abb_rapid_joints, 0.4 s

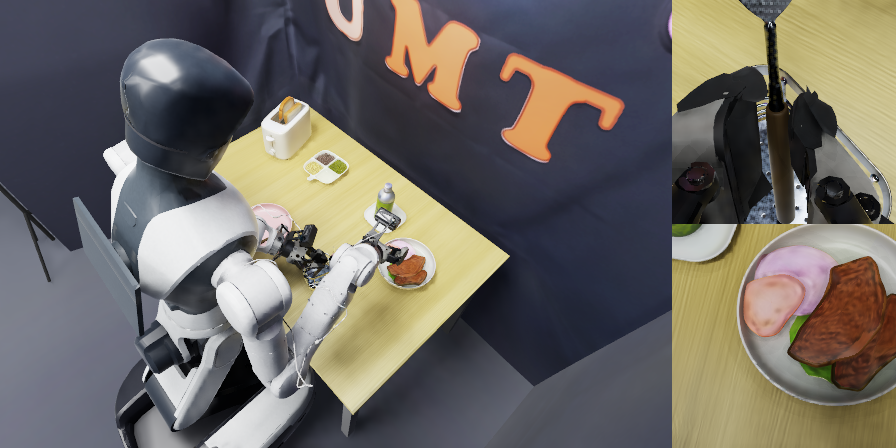R joints -89 -75 90 -127 -73 0 63, 455 -229 219, 81 16 -57, 18 -98 -2, 120. L joints 76 -65 -25 -108 74 10 -20, 290 -103 122, 52 -74 -41, -82 -57 0, 9. Camera -118 -613 1256, 39 43 -81, 74 -67 0
T_ROB_R: MoveAbsJ [-89.5,-75.0,90.5,-127.3,-73.1,0.0,63.1], vmax, fine, tool0;
T_ROB_R: g_MoveTo 120.2;
T_ROB_L: MoveAbsJ [75.9,-65.0,-25.1,-108.1,74.2,10.3,-20.4], vmax, fine, tool0;
T_ROB_L: g_MoveTo 8.7;

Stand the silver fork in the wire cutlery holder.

T_ROB_L: MoveAbsJ [76.5,-64.5,-25.1,-108.4,74.5,10.4,-19.4], vmax, fine, tool0;
T_ROB_L: g_MoveTo 29.6;
